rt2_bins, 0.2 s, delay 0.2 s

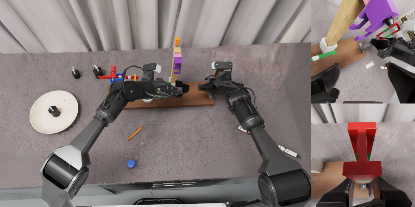R 457 -234 126, 72 1 -70, 1 -100 0, 27. L 394 -71 180, 35 -72 -60, -41 -69 60, 89. Camera 2 9 852, 45 -1 -89, -3 -100 0

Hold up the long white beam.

0 118 126 138 128 128 128 187 128 128 128 128 128 128 26
